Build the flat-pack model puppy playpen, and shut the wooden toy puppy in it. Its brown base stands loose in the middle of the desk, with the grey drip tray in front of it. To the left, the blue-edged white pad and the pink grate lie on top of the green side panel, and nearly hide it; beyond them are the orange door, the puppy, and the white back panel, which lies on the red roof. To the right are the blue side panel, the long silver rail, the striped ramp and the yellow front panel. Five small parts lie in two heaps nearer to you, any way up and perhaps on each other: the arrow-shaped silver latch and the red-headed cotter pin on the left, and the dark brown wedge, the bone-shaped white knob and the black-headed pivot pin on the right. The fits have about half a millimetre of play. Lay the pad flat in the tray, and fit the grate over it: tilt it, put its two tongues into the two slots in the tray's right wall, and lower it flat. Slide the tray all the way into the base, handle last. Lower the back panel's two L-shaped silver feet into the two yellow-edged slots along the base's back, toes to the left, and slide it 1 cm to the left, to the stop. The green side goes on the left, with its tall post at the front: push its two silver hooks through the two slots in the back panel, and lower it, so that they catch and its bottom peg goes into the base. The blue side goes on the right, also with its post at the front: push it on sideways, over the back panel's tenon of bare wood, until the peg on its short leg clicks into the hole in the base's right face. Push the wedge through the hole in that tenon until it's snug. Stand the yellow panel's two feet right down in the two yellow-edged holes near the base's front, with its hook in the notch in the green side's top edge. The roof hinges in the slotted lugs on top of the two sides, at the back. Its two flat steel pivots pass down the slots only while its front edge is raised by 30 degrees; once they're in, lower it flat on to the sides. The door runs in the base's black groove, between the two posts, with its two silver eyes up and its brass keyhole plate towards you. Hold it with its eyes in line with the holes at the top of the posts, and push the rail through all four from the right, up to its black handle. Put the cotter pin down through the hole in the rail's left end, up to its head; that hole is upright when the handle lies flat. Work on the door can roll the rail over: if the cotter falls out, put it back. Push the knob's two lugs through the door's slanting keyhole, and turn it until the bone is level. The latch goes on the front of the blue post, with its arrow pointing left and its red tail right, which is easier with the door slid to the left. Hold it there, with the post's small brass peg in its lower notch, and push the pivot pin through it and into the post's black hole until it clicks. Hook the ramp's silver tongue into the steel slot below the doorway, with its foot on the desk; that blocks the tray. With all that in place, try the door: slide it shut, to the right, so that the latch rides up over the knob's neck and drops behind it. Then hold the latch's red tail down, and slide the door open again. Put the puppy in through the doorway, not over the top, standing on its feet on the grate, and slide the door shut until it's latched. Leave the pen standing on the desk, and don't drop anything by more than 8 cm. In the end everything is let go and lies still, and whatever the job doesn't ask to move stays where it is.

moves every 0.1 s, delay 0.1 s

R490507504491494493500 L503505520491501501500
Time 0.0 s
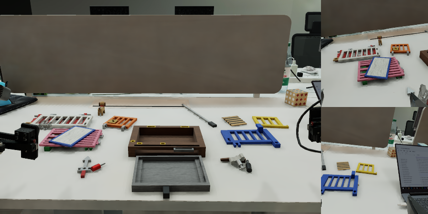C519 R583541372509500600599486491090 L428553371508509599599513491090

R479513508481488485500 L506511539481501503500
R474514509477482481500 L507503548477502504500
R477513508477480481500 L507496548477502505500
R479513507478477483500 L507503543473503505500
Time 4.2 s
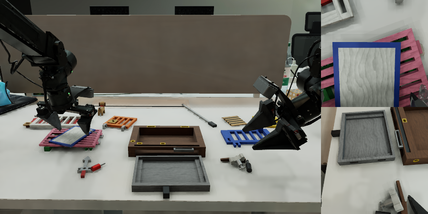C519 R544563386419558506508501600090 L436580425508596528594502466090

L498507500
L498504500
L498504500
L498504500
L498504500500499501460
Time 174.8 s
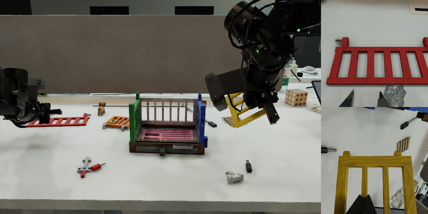C519 R543546390510575565480438575006 L406578445494551586600502506025

R480484491503470473495
R476488498504470474495
R472490504505471474495
R465495514505471475495
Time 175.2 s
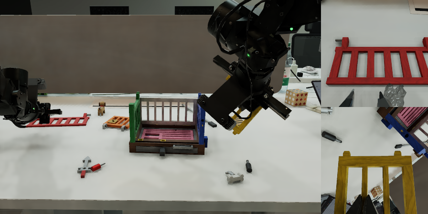C519 R537546384510573567438452562006 L406578445494551586600502506025

R459498521505471475495
R454502532506474478495
R451504538507476480495
R451506543507481485495
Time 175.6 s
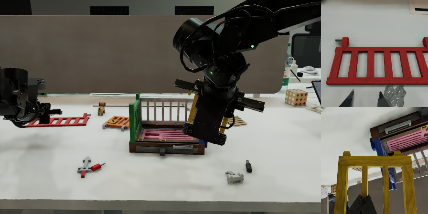C519 R522553389509570571406482529006 L406578445494551586600502506025

R451506545507485488495
R457504543507489493495
R462502539506492495495
R473496533506495498495
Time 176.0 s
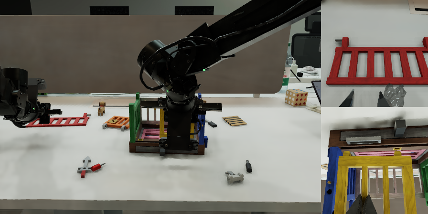C519 R507562400507568573401498512006 L406578445494551586600502506025

R480493527506497500495
R487490523505498502495
R490488522505499503495
R489487519505500504495
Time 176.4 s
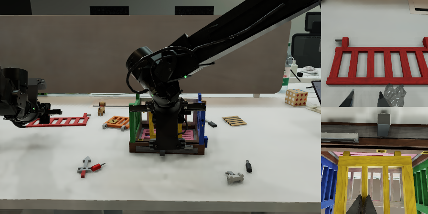C519 R500565409507567574400503507006 L406578445494551586600502506025

R486487516505500504495
R483487511505499504495
R482487507504499504495
R481487505504500504495
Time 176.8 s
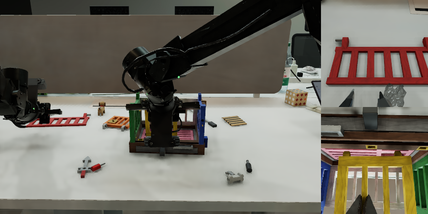C519 R497566412507566575400503506006 L406578445494551586600502506025

R481487505504500504495
R485488504504501503495
R486490503504500504495
R485492501504499505495
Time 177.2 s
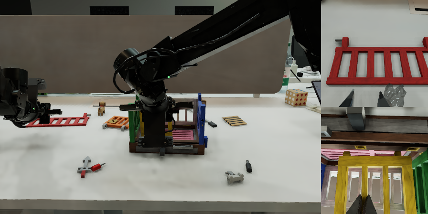C519 R494566413509566575400505508006 L406578445494551586600502506025

R486494499504498506495
R486493500504497506495
R486493500502497506495
R486493501501496506495
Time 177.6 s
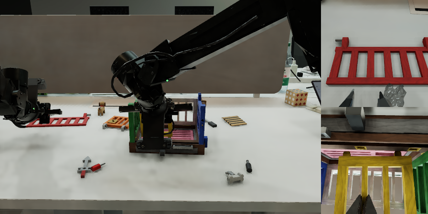C519 R494566413511563577401505510006 L406578445494551586600502506025

R486493500501496506495
R486492500501496506495
R486493500501496506495
R486493500501496505495
R488493500501497505495
R492493500501498503495
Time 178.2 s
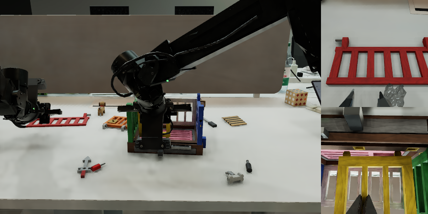C519 R493567413508564576400502508006 L406578445494551586600502506025

R494493500
R496494501
R499495501
R501496502
